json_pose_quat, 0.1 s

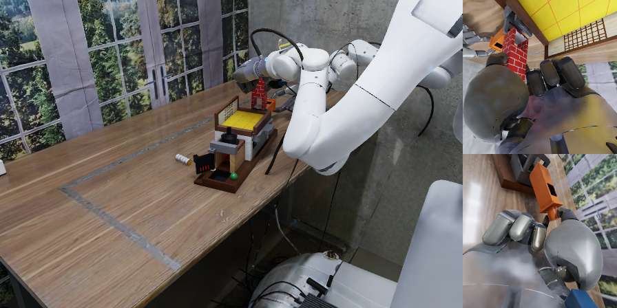R 562 -266 76, 54 84 0, 3 -2 100, 20, tips -67 -145 228, -65 -175 228, -38 -144 129, -10 -143 128, 2 -156 117. L 528 -107 180, 12 -48 -87, 97 22 1, 40, tips -66 139 223, -67 191 224, -30 148 125, -9 148 127, 6 160 114. Camera -58 863 550, 51 -71 -48, -81 -58 0
{"right": {"position": [0.562, -0.266, 0.076], "rotation": [0.184, 0.211, 0.674, 0.684], "gripper": 0.020, "thumb": [-0.067, -0.145, 0.228], "index": [-0.065, -0.175, 0.228], "middle": [-0.038, -0.144, 0.129], "ring": [-0.010, -0.143, 0.128], "little": [0.002, -0.156, 0.117]}, "left": {"position": [0.528, -0.107, 0.180], "rotation": [0.201, 0.603, 0.756, -0.156], "gripper": 0.040, "thumb": [-0.066, 0.139, 0.223], "index": [-0.067, 0.191, 0.224], "middle": [-0.030, 0.148, 0.125], "ring": [-0.009, 0.148, 0.127], "little": [0.006, 0.160, 0.114]}}

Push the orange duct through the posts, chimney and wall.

{"right": {"position": [0.564, -0.266, 0.076], "rotation": [0.185, 0.212, 0.674, 0.683], "gripper": 0.004}, "left": {"position": [0.528, -0.105, 0.177], "rotation": [0.200, 0.605, 0.754, -0.161], "gripper": 0.025, "thumb": [-0.067, 0.139, 0.223]}}
